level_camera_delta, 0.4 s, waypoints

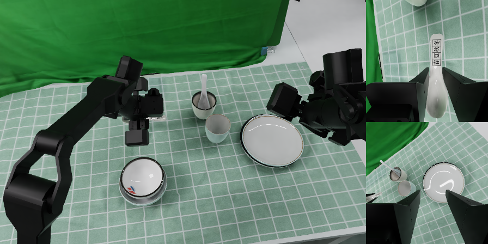R 257 540 389, -14 83 54, 90 34 -28, 42. L -109 687 491, 25 90 36, 5 36 -93, 18. Camera 758, 0 82 57, 100 0 0

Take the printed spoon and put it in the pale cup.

R391479549469535545501 L595430492532490445482
